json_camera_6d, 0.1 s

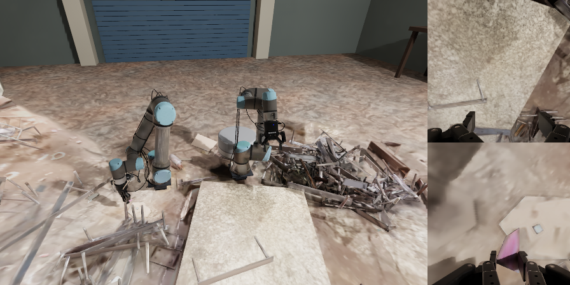R -579 384 1545, 0 85 53, 73 36 -58, 34. L 324 49 1288, 8 99 6, 99 -9 13, 88. Camera 1206, 0 -85 -53
{"right": {"position": [-0.579, 0.384, 1.545], "rotation": [0.682, -0.388, 0.620, 0.731, 0.358, -0.580], "gripper": 0.034}, "left": {"position": [0.324, 0.049, 1.288], "rotation": [-0.130, -0.046, 0.990, 0.988, -0.091, 0.125], "gripper": 0.088}}

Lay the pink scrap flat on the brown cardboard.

{"right": {"position": [-0.543, 0.402, 1.562], "rotation": [0.621, -0.417, 0.664, 0.784, 0.326, -0.529], "gripper": 0.000}, "left": {"position": [0.324, 0.049, 1.288], "rotation": [-0.130, -0.046, 0.990, 0.988, -0.091, 0.126], "gripper": 0.088}}
